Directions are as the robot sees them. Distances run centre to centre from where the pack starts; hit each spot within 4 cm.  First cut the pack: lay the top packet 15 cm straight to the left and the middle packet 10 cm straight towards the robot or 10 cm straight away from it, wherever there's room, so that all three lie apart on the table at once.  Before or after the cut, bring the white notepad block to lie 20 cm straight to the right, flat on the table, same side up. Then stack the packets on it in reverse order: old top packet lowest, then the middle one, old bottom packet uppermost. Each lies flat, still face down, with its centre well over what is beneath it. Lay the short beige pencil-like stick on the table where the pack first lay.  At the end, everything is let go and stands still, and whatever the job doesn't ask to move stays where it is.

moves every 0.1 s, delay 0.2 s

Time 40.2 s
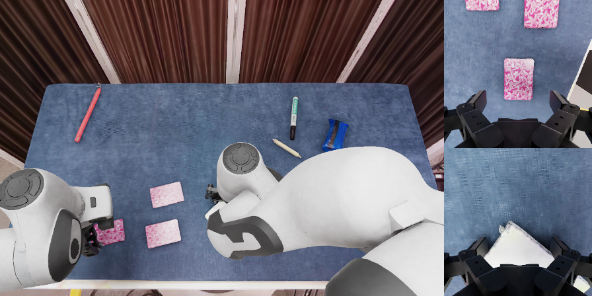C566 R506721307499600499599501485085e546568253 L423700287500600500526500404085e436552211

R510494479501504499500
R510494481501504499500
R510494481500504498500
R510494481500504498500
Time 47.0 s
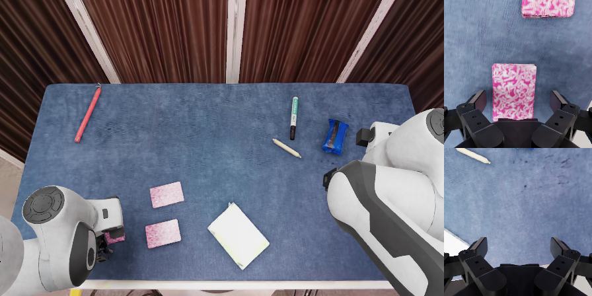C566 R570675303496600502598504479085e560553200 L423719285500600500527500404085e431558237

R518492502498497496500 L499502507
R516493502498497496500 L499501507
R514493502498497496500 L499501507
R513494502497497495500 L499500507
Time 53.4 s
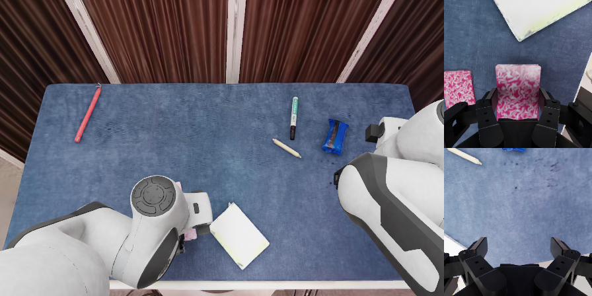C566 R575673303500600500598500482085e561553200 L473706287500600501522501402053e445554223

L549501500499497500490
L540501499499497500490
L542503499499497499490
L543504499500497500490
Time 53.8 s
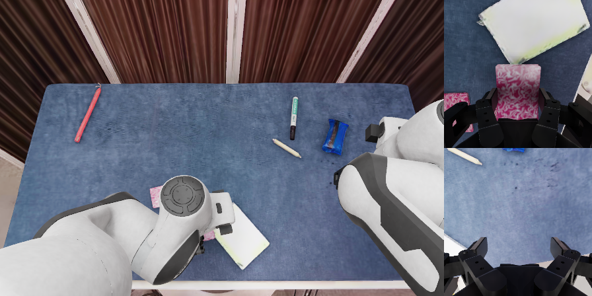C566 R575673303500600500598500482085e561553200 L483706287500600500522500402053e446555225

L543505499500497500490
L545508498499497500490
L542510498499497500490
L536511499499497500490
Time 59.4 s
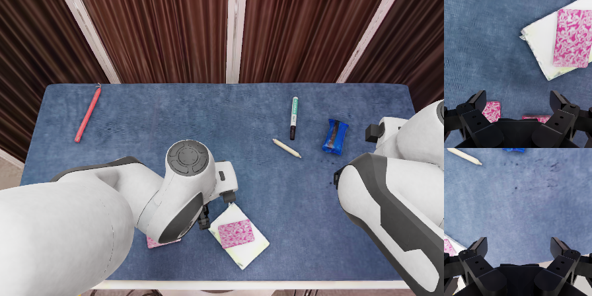C566 R575673303500600500598500482085e561553200 L483706304500600501526501403085e445558237

L459503512
L463505511
L467512511
L473518510
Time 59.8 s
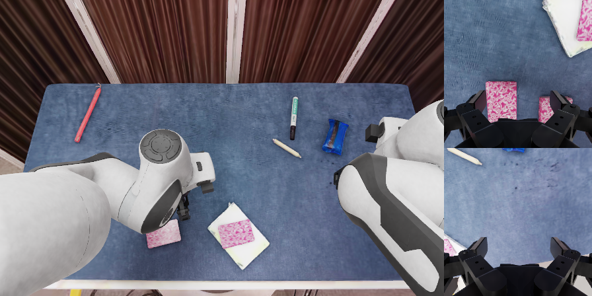C566 R575673303500600500598500482085e561553200 L471706309499600501527501404085e442558238

L480521509
L487524508
L491523506
L494522505499502499500
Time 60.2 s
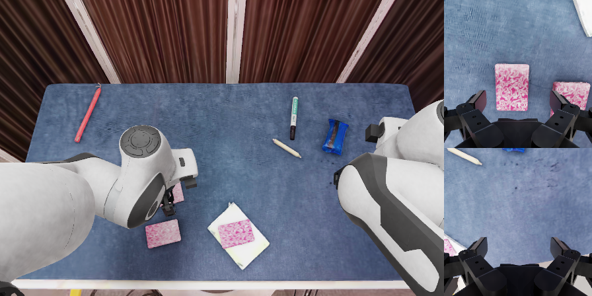C566 R575673303500600500598500482085e561553200 L462709312499600500528501404085e440559241

L496516504
L498513503
L499511503
L499511502
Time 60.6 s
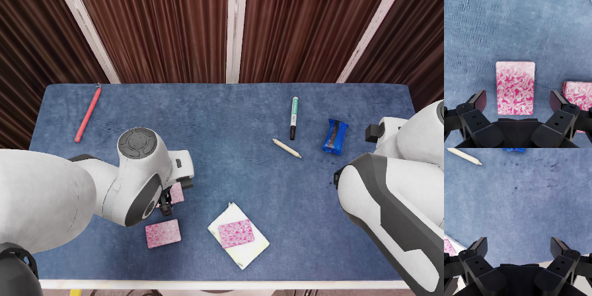C566 R575673303500600500598500482085e561553200 L460714313500600500527500404085e439562246

L499511502
L500511501
L501510501
L502509501
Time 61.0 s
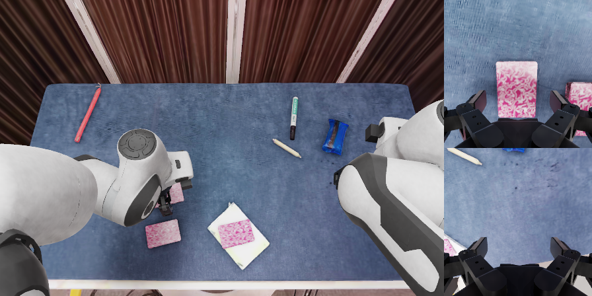C566 R575673303500600500598500482085e561553200 L460717313500600500527500404085e439563249

L502507501500499500500
L501506501
L501504501
L501503500
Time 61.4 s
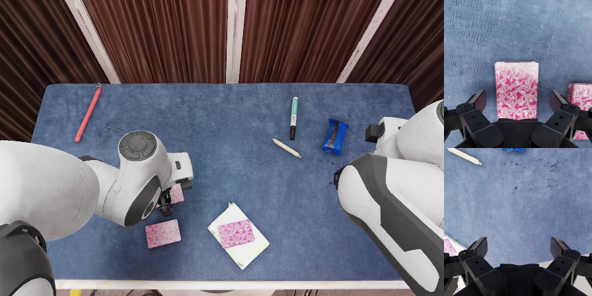C566 R575673303500600500598500482085e561553200 L460719313500600500526500404085e439564251

L501503500
L501503500
L501503500
L501503500
L502503500
L502502500
L501502501
hold
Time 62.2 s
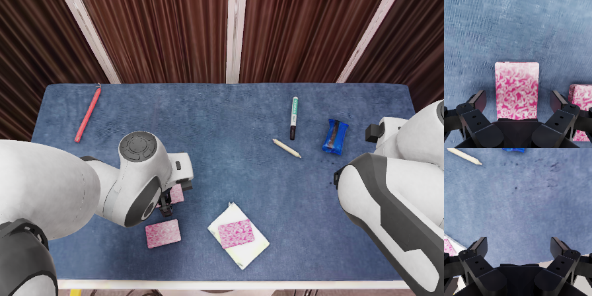C566 R575673303500600500598500482085e561553200 L460719313500600500527500404085e439565251

hold
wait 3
L501500500500500500460
L500500500500500500460
L500500500500500500460
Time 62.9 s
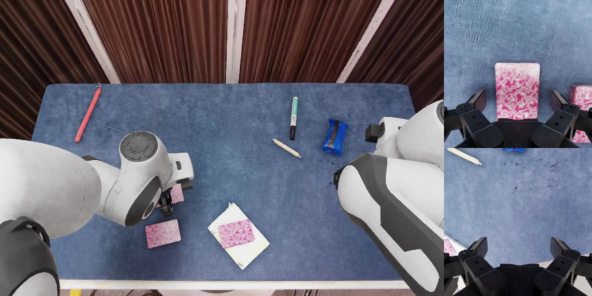C566 R575673303500600500598500482085e561553200 L460720313500600500527500404085e439565251

L500500500500500500460
L500500499500500500460
L500500498499500500460
L500500498500500500460
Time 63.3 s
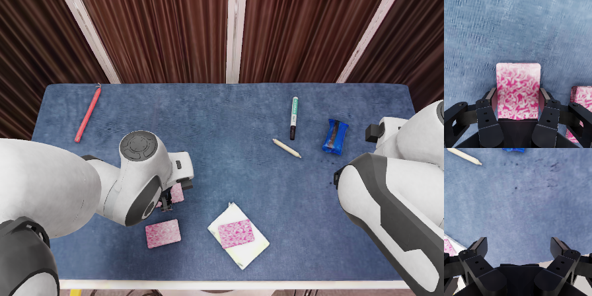C566 R575673303500600500598500482085e561553200 L460719314500600500527500404054e439565251

L500500498500500500460
L500500498
L500500498
L500500498
L500500498
L500495498
L500490498
L503479496
L506469495
L518460487
L528454479
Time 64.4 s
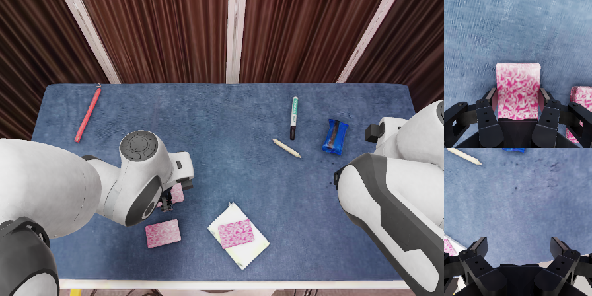C566 R575673303500600500598500482085e561553200 L461719314500600500527500404054e440564250

L534459471
L537468466
L530477467
L530485467
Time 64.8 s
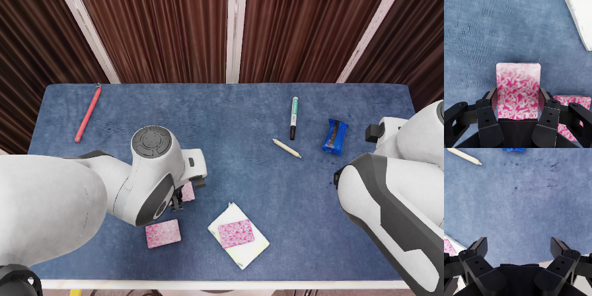C566 R575673303500600500598500482085e561553200 L470710312500600501526501403054e442560243

L531489468
L527491472
L530492471
L531491471
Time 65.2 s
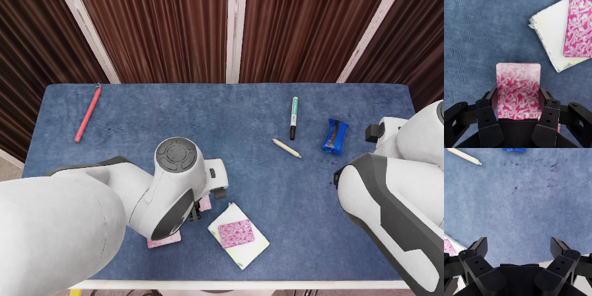C566 R575673303500600500598500482085e561553200 L481707305500600501526501403054e445558238

L527491473
L529493473
L530495472
L526496475
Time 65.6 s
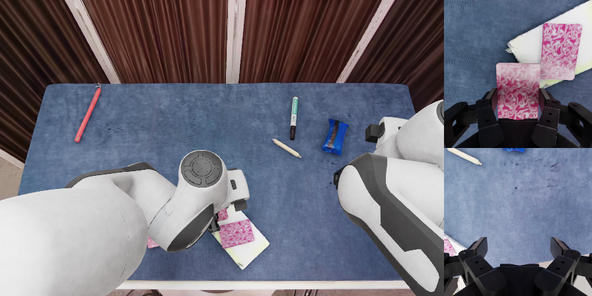C566 R575673303500600500598500482085e561553200 L492707298501600501526501404054e448558236

L525500477
L522503480
L519506484
L516510488
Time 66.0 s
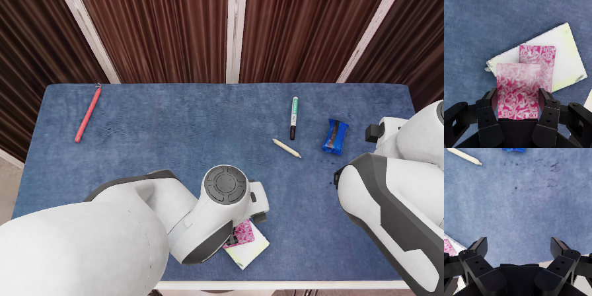C566 R575673303500600500598500482085e561553200 L502707292501600501527501404054e451558235

L513512492
L511513496
L508511499
L505510501
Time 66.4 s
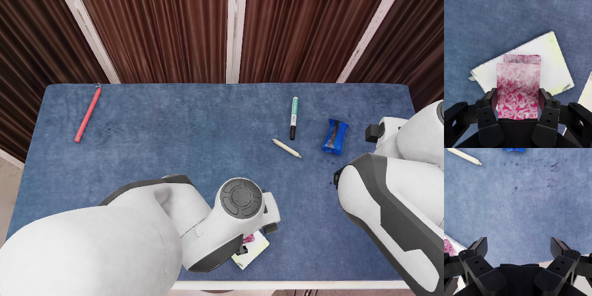C566 R575673303500600500598500482085e561553200 L507709287500600501527501404054e453559237

L503509502
L502509503
L502508503
L502507503
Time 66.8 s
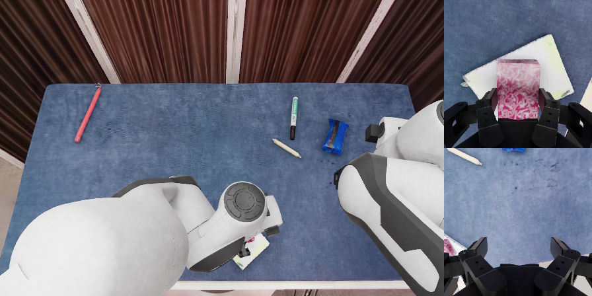C566 R575673303500600500598500482085e561553200 L508712286500600500527500404054e454561240

L502505503
L502504503
L502502503
L502501503
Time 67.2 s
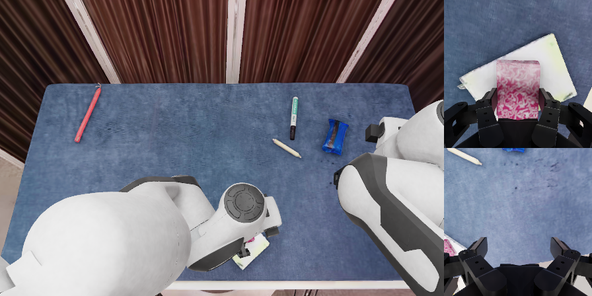C566 R575673303500600500598500482085e561553200 L508715286500600500527500404054e455562242

L501500503
L501499503
L501499502
L501499502
L501499502
L501499502
L501499502
L501500502
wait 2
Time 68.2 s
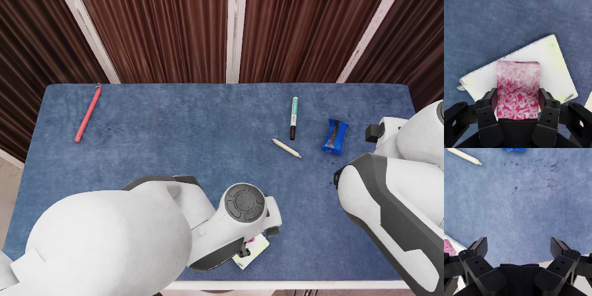C566 R575673303500600500598500482085e561553200 L508715287500600500527500404054e455562242

hold
hold
L500500501499500500531
L500500501499500500531
L499500500499501500531
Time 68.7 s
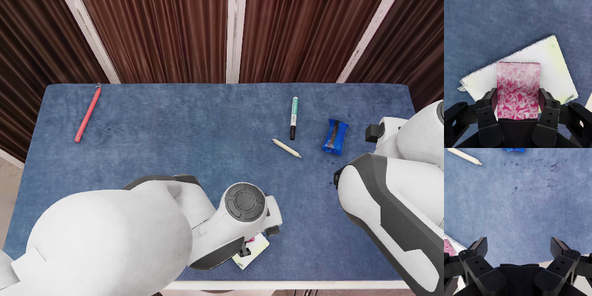C566 R575673303500600500598500482085e561553200 L509715287500600500527500404054e455563243

L499500500499501500526
L498500500499501500514
hold
hold
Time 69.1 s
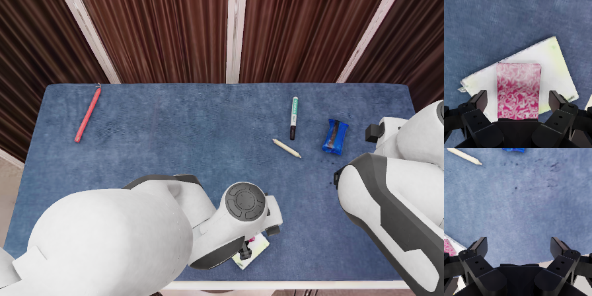C566 R575673303500600500598500482085e561553200 L509715287500600500527500404082e455563243

hold
hold
hold
hold
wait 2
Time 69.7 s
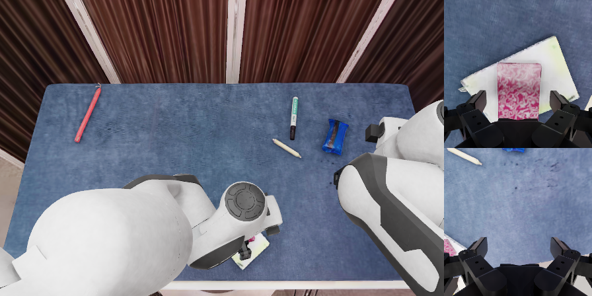C566 R575673303500600500598500482085e561553200 L509715287500600500527500404085e455563243

L501494498
L501489498
L495480499
L488472500
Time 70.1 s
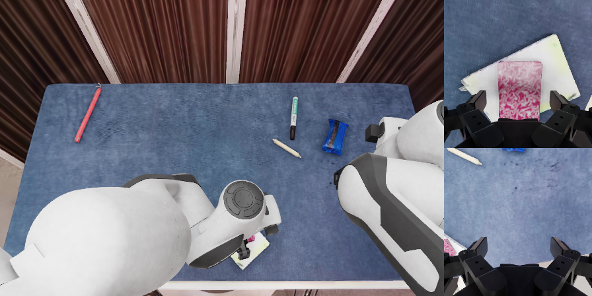C566 R575673303500600500598500482085e561553200 L508715287500600499526499404085e455563243

L472469501
L459468500503499501500
L456474497503499502500
L450480494503499502500
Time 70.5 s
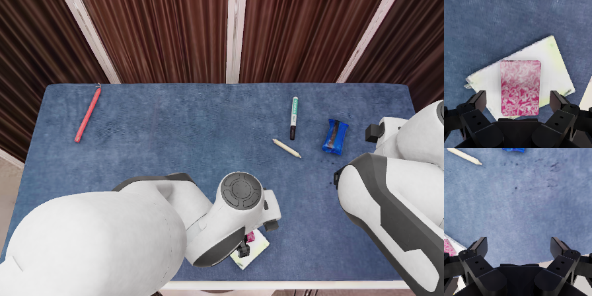C566 R575673303500600500598500482085e561553200 L507711288502600497526496404085e452561240

L448484492503500502500
L449487492503500501500
L447490494503499501500
L445491496504499501500
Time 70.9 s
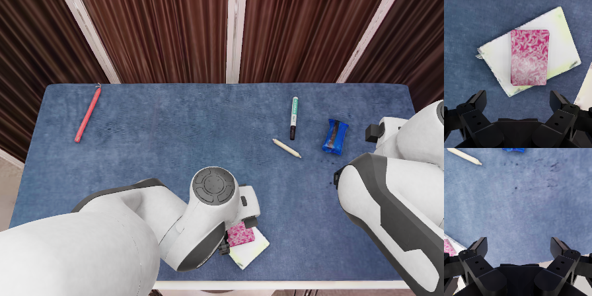C566 R575673303500600500598500482085e561553200 L495707288501600497526497404085e449557232

L448492497504499501500
L448496497504499501500
L448499497504499500500
L452501497504499500500
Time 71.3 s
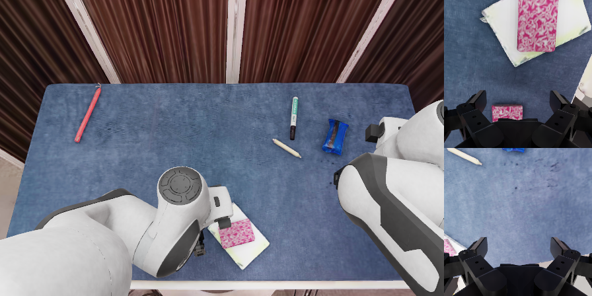C566 R575673303500600500598500482085e561553200 L481706288500600496526496403085e446555227

L456507497504499500500
L462510496504499500500
L470510496503500500500
L478514497
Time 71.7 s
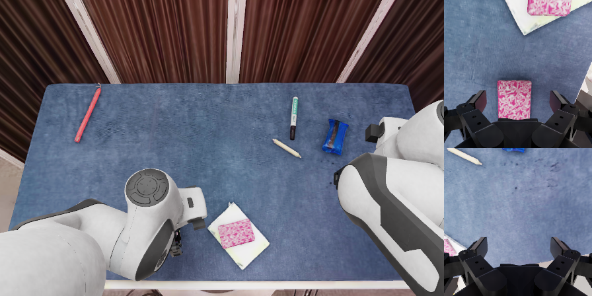C566 R575673303500600500598500482085e561553200 L468708288500600497526497404085e443555226

L485516498
L490518499
L493515498
L496513498
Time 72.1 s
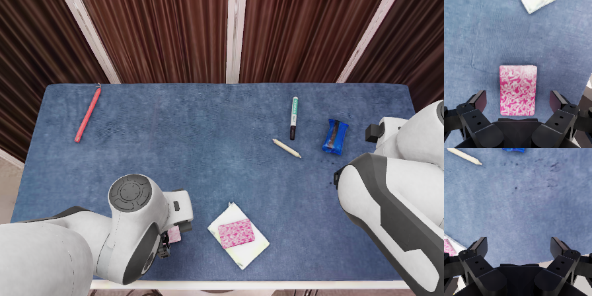C566 R575673303500600500598500482085e561553200 L461712287500600498526498403085e442555229

L497511499
L498510500503498500500
L499509501503498500500
L501509500502498500500
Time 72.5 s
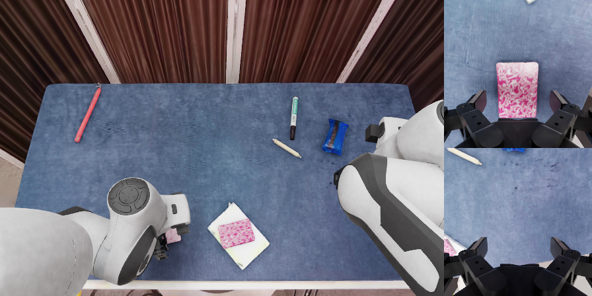C566 R575673303500600500598500482085e561553200 L460715286500600498524498403085e441557234

L503507499
L504506500
L504504501
L504503502
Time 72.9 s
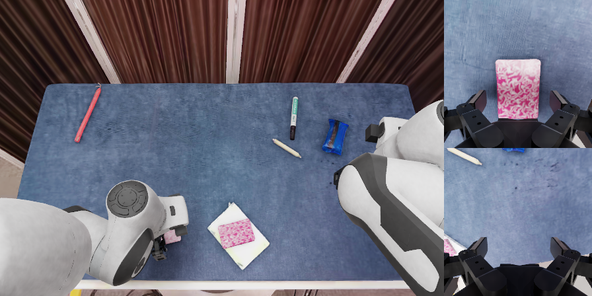C566 R575673303500600500598500482085e561553200 L459718286500600498525498403085e441558237

L504502502
L504501502502498500500
L504501502
L503501502
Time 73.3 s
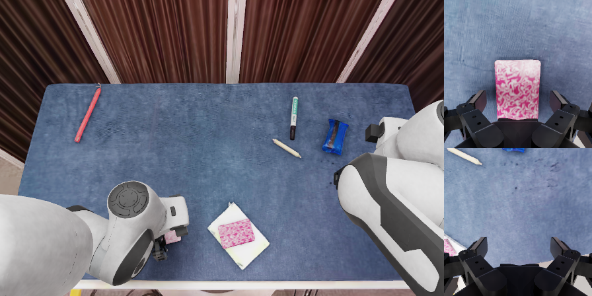C566 R575673303500600500598500482085e561553200 L459718286500600498524498403085e441558238

L503501501
L503501501
L504501501
L504501501
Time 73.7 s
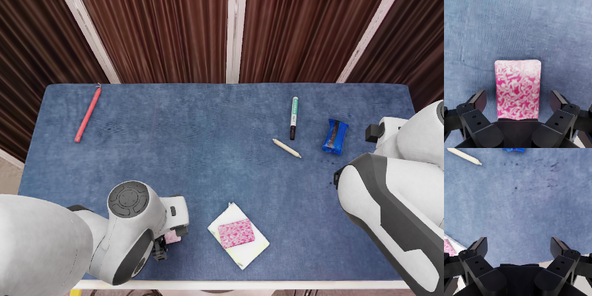C566 R575673303500600500598500482085e561553200 L459719286500600498525498403085e441558238

L504501501
L504501502
L504500502
L503500501
L502500501
L502500501
L502500501
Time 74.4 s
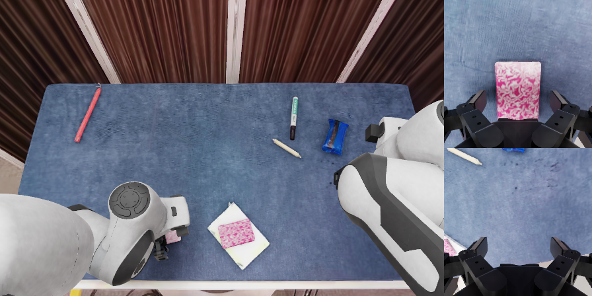C566 R575673303500600500598500482085e561553200 L459719286500600499525499403085e441558239

L502500501
L502500501
L502500501
hold
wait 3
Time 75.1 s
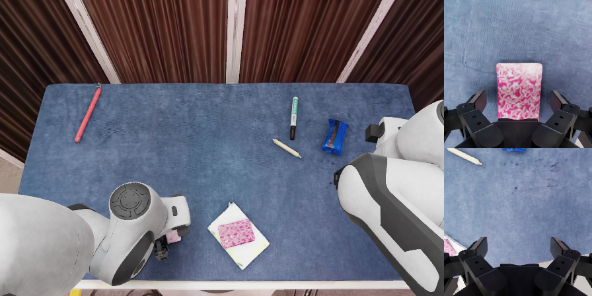C566 R575673303500600500598500482085e561553200 L460718287500600499526499403085e441558239

hold
hold
L500500499500500500460
L500500499500500500460
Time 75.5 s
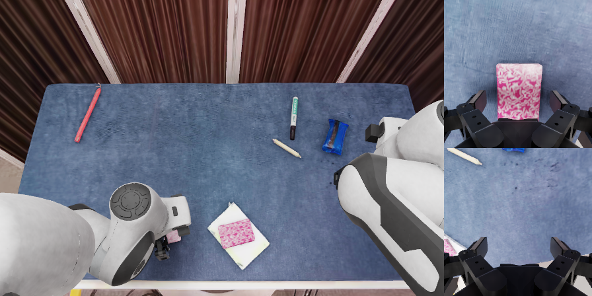C566 R575673303500600500598500482085e561553200 L460719287500600500526500403085e441559239

L500500499500500500460
L500500499500500500460
L500500499500500500460
L500500499500500500460
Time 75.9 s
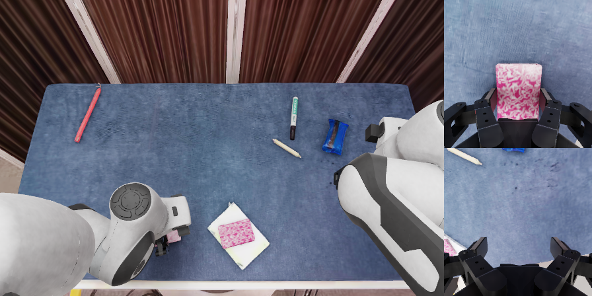C566 R575673303500600500598500482085e561553200 L460719287500600500526500403055e441559239

L500500499500500500460
L500500499500500500460
hold
hold
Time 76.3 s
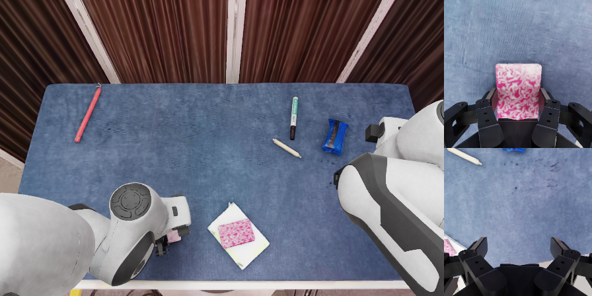C566 R575673303500600500598500482085e561553200 L460719287500600500526500404054e441558239

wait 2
L500495499
L500490499
L502479499
L504469499
L514458500
L523450500
L533456500
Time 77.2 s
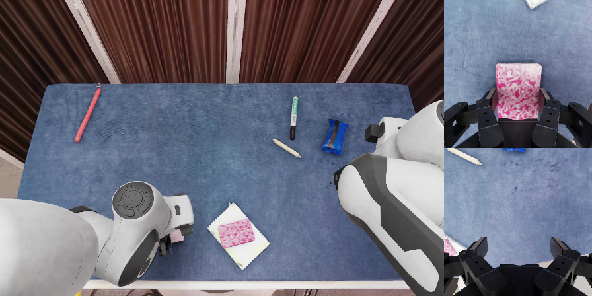C566 R575673303500600500598500482085e561553200 L462717287501600499527499404053e442558237

L540464499
L545473499
L548483498
L549489498
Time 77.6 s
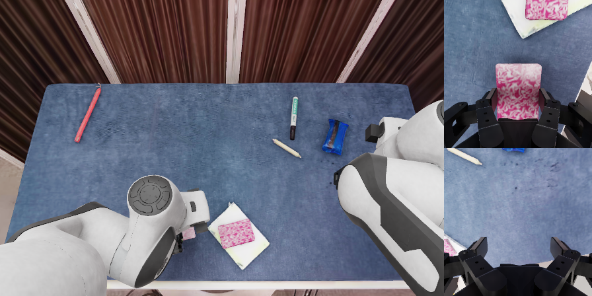C566 R575673303500600500598500482085e561553200 L472706287500600501526501403054e444554223

L550492499
L550497500
L551502501
L546504501
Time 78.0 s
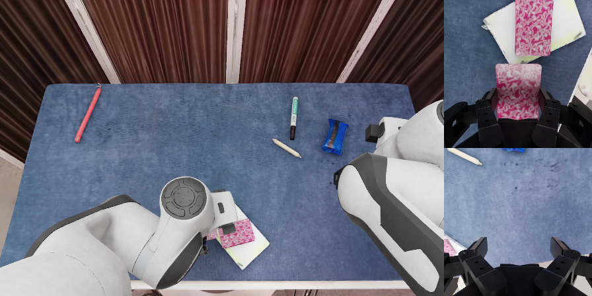C566 R575673303500600500598500482085e561553200 L484703286500600502526502403054e446554221

L543509502497500500490
L538511502497500500490
L532511502
L526512503
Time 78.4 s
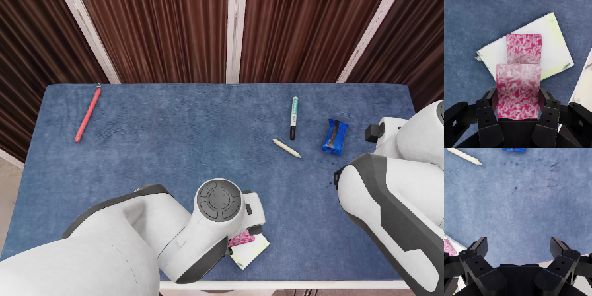C566 R575673303500600500598500482085e561553200 L498703286501600502526502403053e449555227

L520512503
L515511505
L511508505
L508507506
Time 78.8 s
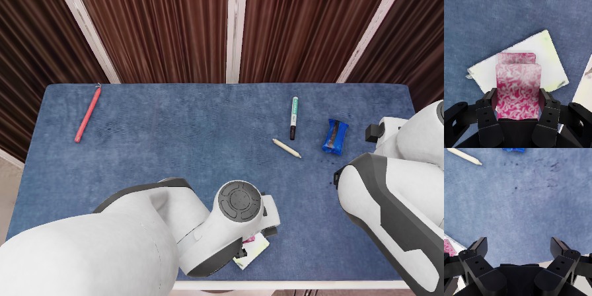C566 R575673303500600500598500482085e561553200 L506708286500600500526500403054e452558235

L506507506
L505507506
L504507506
L504506506
